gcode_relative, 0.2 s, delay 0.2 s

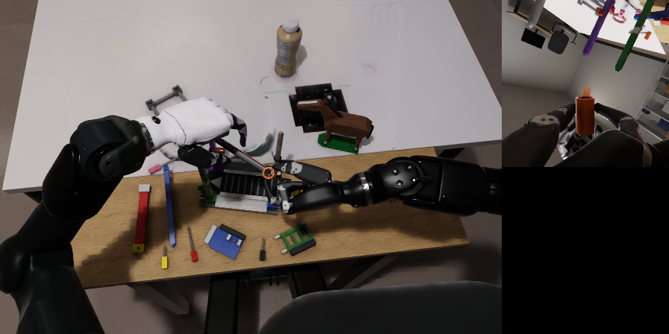R 406 8 260, 73 67 -15, -66 62 -43, 19, tips -1 95 170, -1 136 178, -14 100 120, -32 100 120, -50 102 118. L 426 67 310, -14 -49 -86, 66 -69 29, 28, tips -1 98 165, -5 144 174, 7 102 116, 26 106 115, 44 111 111. Camera 117 64 872, 44 -3 -90, -8 -100 0

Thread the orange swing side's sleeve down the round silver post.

T1 G91 G1 X0.0 Y0.0 Z0.0 A0.0 B0.0 C0.0 S0.0
T2 G91 G1 X-0.7 Y-5.9 Z-0.9 A0.8 B0.4 C0.2 S26.4
